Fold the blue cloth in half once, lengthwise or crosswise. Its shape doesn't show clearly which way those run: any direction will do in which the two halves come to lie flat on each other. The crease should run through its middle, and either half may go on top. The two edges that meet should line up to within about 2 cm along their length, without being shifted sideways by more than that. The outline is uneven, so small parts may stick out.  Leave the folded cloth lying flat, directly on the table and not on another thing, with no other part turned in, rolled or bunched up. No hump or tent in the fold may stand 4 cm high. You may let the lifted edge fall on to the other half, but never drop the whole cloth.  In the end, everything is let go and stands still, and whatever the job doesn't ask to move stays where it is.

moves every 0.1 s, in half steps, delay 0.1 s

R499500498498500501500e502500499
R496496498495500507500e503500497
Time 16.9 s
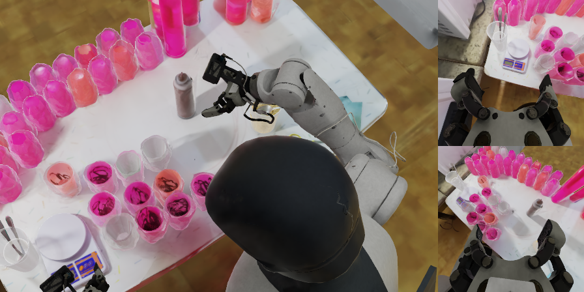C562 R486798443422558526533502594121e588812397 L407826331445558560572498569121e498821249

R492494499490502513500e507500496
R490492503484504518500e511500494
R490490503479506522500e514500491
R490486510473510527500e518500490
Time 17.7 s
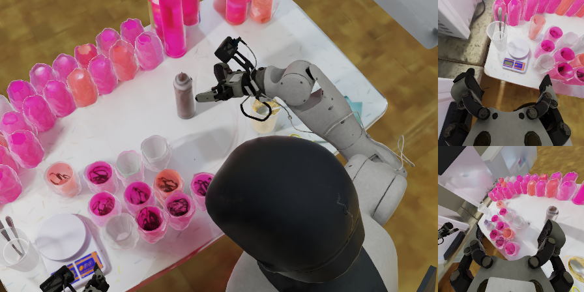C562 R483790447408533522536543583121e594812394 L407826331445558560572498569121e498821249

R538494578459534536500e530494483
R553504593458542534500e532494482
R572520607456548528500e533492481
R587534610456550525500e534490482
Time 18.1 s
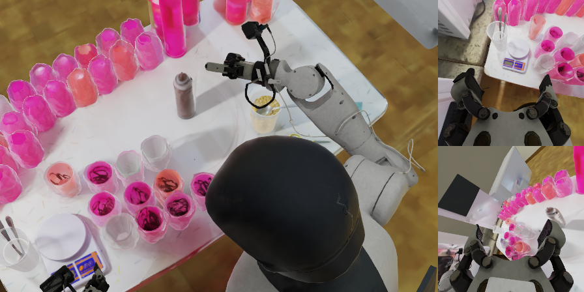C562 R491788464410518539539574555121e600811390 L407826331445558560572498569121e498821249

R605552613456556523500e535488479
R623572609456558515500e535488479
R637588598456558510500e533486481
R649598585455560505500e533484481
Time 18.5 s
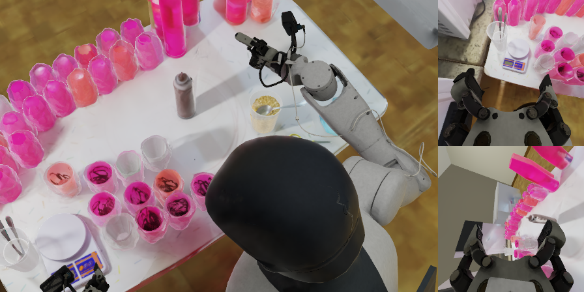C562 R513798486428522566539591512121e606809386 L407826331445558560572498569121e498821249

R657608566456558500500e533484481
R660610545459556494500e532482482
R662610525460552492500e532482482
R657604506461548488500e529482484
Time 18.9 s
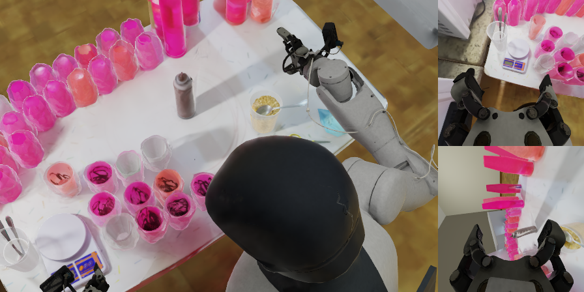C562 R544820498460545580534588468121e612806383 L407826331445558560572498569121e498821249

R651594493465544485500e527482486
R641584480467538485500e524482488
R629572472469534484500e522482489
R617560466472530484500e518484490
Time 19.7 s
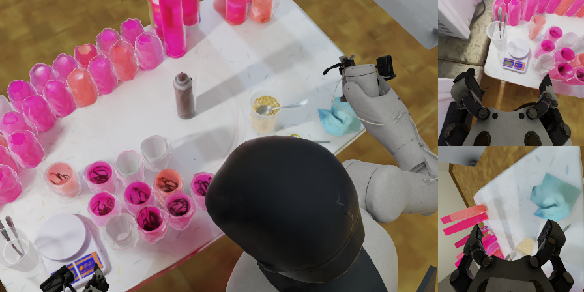C562 R592848490506579562521559422121e620800378 L407826331445558560572498569121e498821249

R530510489493506495500e504494499
R513502497e503496500
R504500499
hold
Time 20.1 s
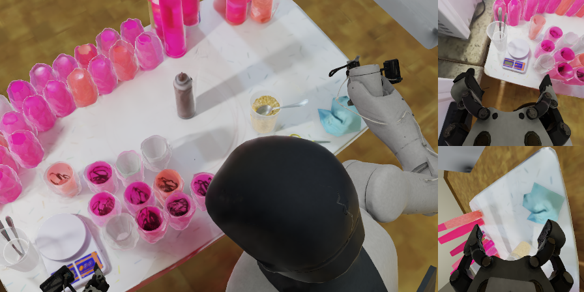C562 R597850488511581558520556419121e621799378 L407826331445558560572498569121e498821249

hold
hold
R502528512492500499470
R502554524483498495470
R499550527485498497480e499464562
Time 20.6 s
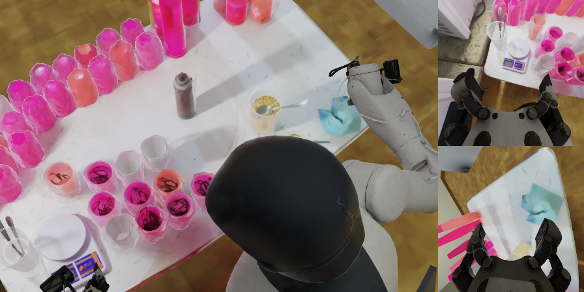C562 R598854489511583555520552417104e621798380 L407826331445558560572498569121e498821249

R497548528486498496466e499456568
R505556532482498491470
R504550527485498494480
R500546531486498496466e474462570
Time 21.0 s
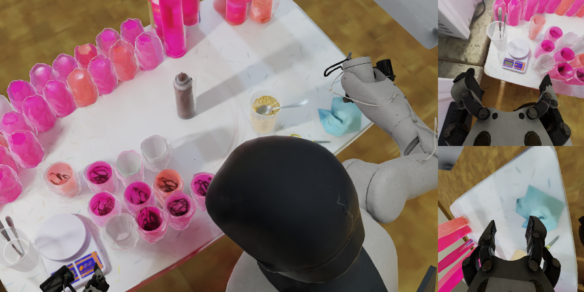C562 R598866493513589544522541412064e619792393 L407826331445558560572498569121e498821249

R500556531485498494469e461460578
R508544529488498492480
R502536524491500495493
R498538517490500498500
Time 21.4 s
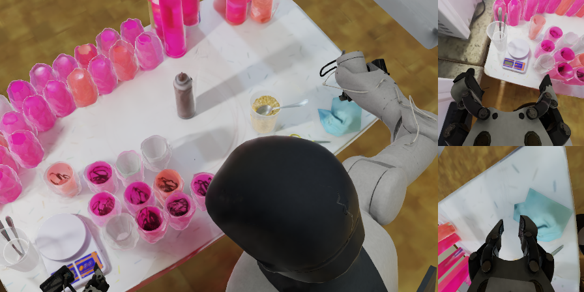C562 R598877497516592535524531408032e611787405 L407826331445558560572498569121e498821249

R495534512490500498500e454502535
R496528511492500499500e460500530
R497518513
R498508510497500500500
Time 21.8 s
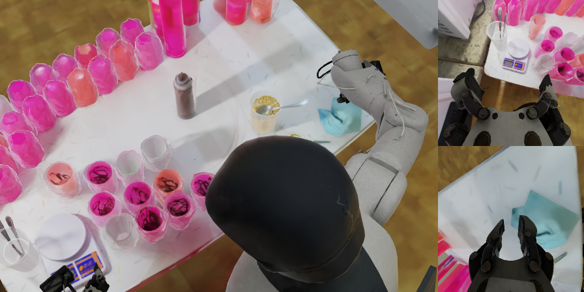C562 R599884499517594529525524406029e603788411 L407826331445558560572498569121e498821249

R494512502
R494514502
R496514501
R496514501
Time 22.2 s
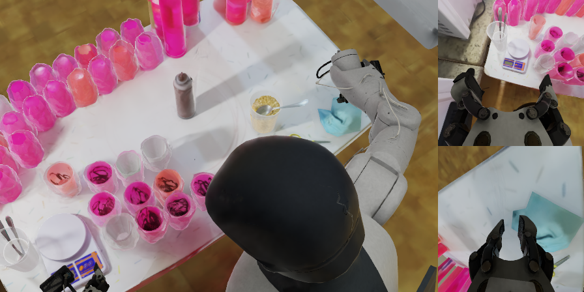C562 R599886500517595528525523406029e600790413 L407826331445558560572498569121e498821249

R496510501e494494508
R494510499e494494508
R503506503
R501504504
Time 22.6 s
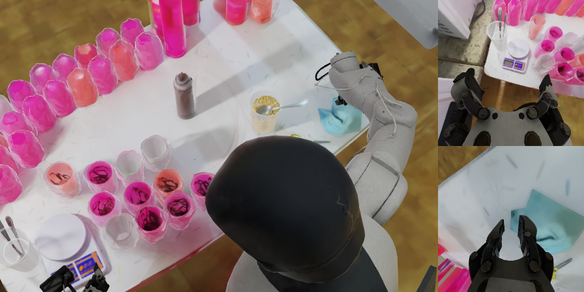C562 R598889499517595528525523406029e598790413 L407826331445558560572498569121e498821249

R497504503
R496504501
R496504498
R496502498
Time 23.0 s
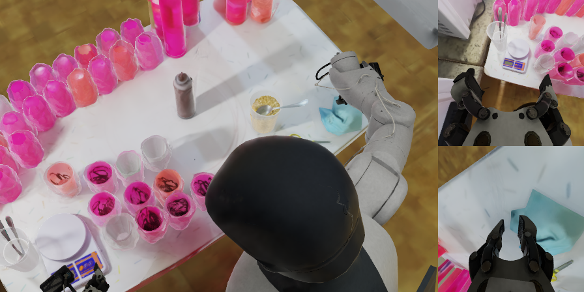C562 R599889500517595528525523406029e597790414 L407826331445558560572498569121e498821249

R496502498
R496502498
R496502498
R496502498
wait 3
R500504500500500500488
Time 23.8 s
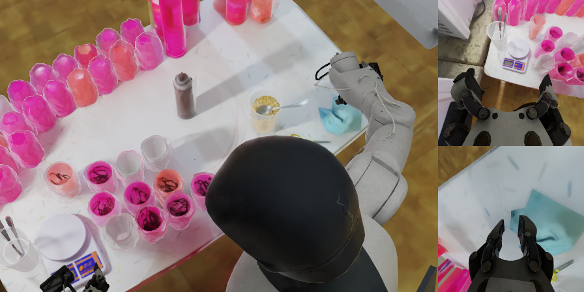C562 R598889500517594528525523406029e597790414 L407826331445558560572498569121e498821249

R500508500500500500488
R500508500500500500483
R499506498500500500490
R499504496500500500486
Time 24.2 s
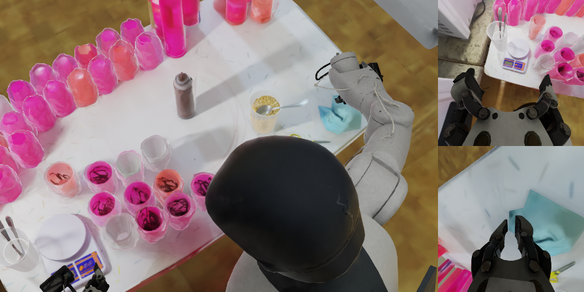C562 R598889500517594529525524406013e597790414 L407826331445558560572498569121e498821249

R502504496499500498490
R502502496499500498492
R502502496499500498492
R502502496499500498492
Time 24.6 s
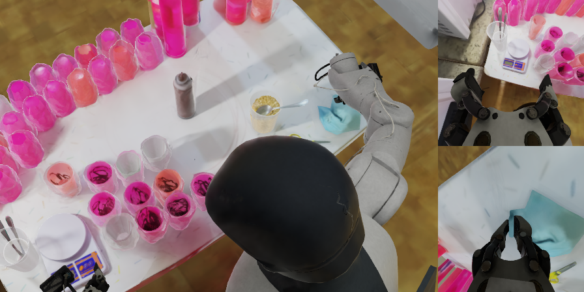C562 R598890500517594529525524406010e597790414 L407826331445558560572498569121e498821249

R502502496
R502502496
R503502497
R503502497
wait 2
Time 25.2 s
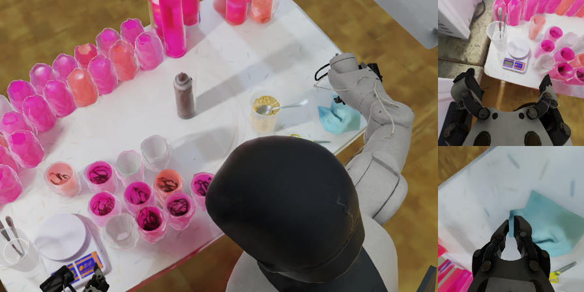C562 R598890500517594529525524406010e598790413 L407826331445558560572498569121e498821249

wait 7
R502482499512500505492
R502462496527500511492
R512448490533496509492
R524442488535496505492
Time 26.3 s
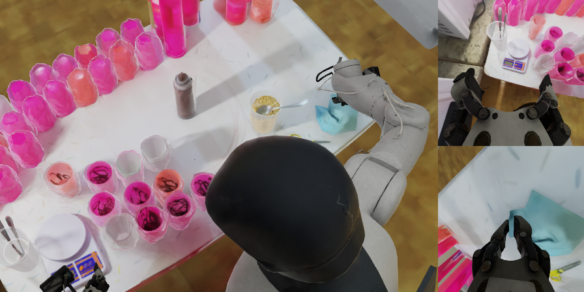C562 R596886499510591540521537410010e607786410 L407826331445558560572498569121e498821249

R522446477535494505492
R522450464536494507492
R522458451538494508492
R526472437536496509493
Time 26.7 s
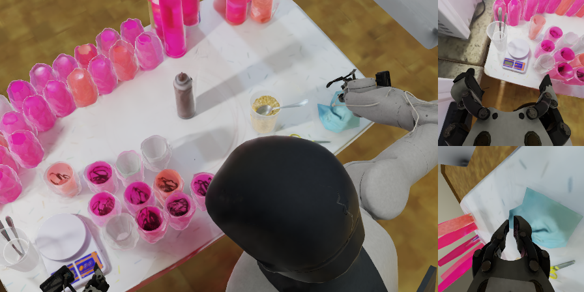C562 R598875496503578563520561423009e621775402 L407826331445558560572498569121e498821249

R530492429533498512493
R526502430533498512493
R515506455518500506493
R511516463515500506493
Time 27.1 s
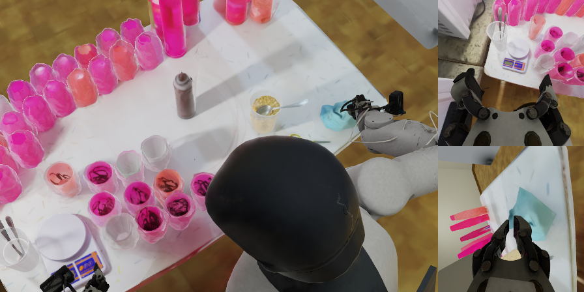C562 R604874483496561579516578440009e631776387 L407826331445558560572498569121e498821249

R504510473523498507493
R509522464521500506493
R505518478518500506493
R500516487515500503493
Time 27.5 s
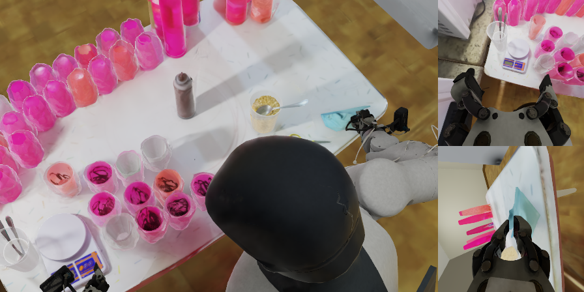C562 R606877476494550586513586451009e631781380 L407826331445558560572498569121e498821249

R499512493513500503493
R497508497511500504493
R499506498510500502493
R497504500507500502493
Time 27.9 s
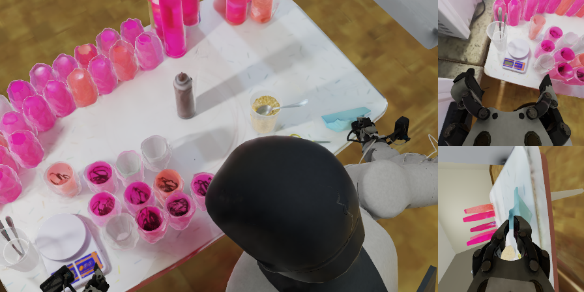C562 R607880473493543590512590458009e630787377 L407826331445558560572498569121e498821249

R496502501507500502493
R497500503510498502493
R496502501508498504493
R497500503
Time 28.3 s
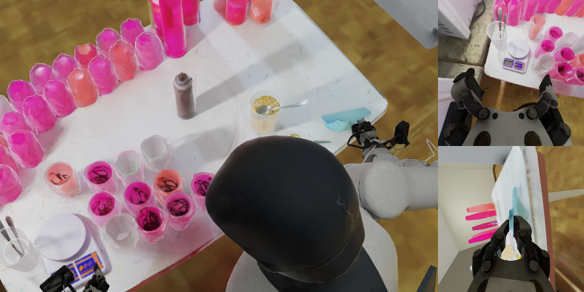C562 R607882471492540591510592461009e629790375 L407826331445558560572498569121e498821249

R495496507
R495492509
R495492509
R495492509
R495492509
R496494508
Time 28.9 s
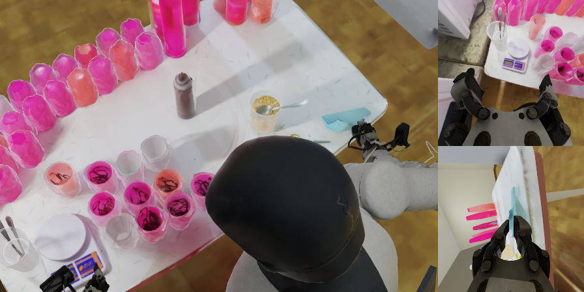C562 R607882471492539592510592462009e628791375 L407826331445558560572498569121e498821249

R497496505
R498496504
hold
hold
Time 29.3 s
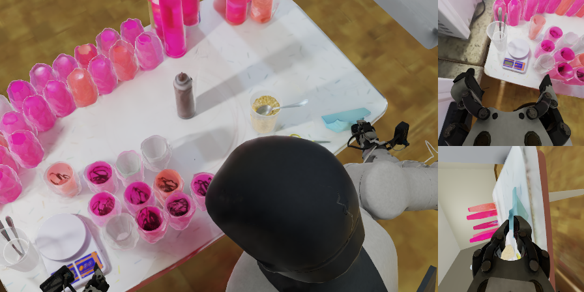C562 R607882472491538592510592463009e628791375 L407826331445558560572498569121e498821249

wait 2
R500500500502500499517
R500500500502500499517
R502502499500500500513
hold
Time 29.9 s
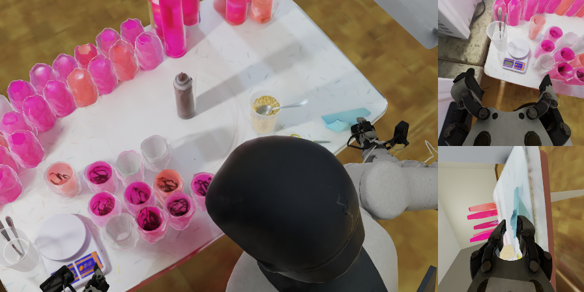C562 R607881472491538592510592463023e628791375 L407826331445558560572498569121e498821249

hold
hold
hold
R502488480500502500507
R502474462500500500507
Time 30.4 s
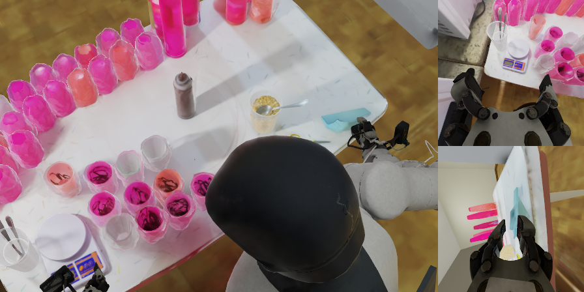C562 R607881472492537592510593463025e629790375 L407826331445558560572498569121e498821249

R503450453492500496509
R507432455482500494506
R501412473479496494509
R502404483478496492506e533390473
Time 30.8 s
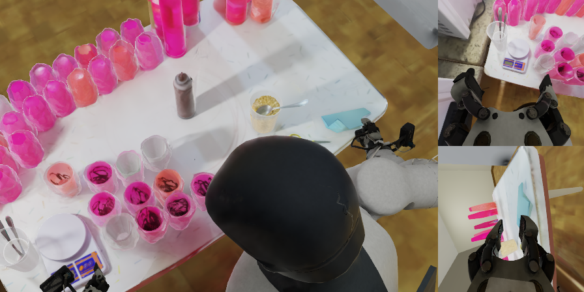C562 R607871464493545589511589456036e635777372 L407826331445558560572498569121e498821249

R499438493486498493500e517440473
R507474496
R506500495
hold
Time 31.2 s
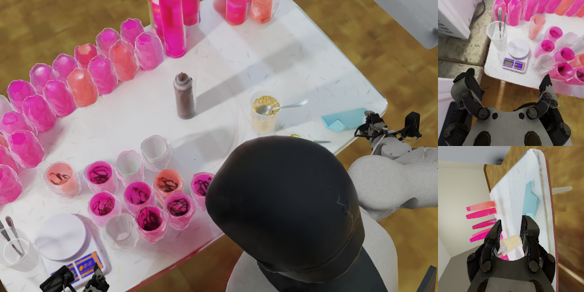C562 R607861463494551586514585450040e638765369 L407826331445558560572498569121e498821249

hold
hold
hold
hold
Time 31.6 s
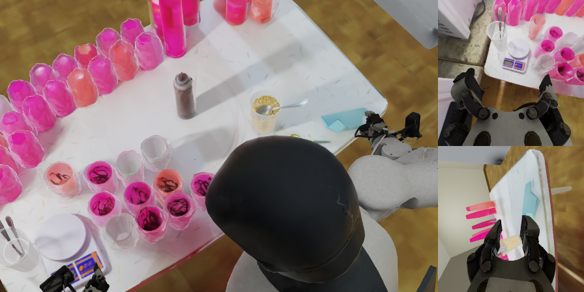C562 R607861463494552585514585450040e639765369 L407826331445558560572498569121e498821249

hold
hold
hold
hold
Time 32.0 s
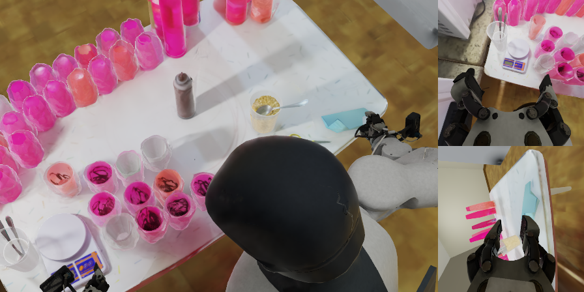C562 R607861462494552585514585450040e639765369 L407826331445558560572498569121e498821249

hold
hold
hold
hold
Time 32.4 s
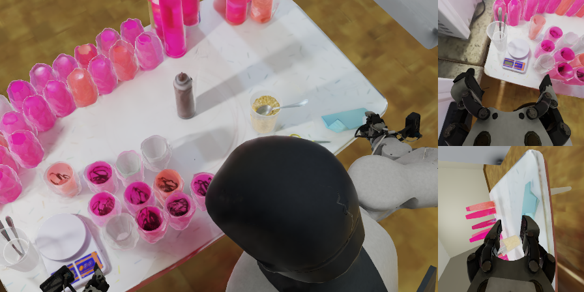C562 R607861462494552585514585450040e639765369 L407826331445558560572498569121e498821249

done
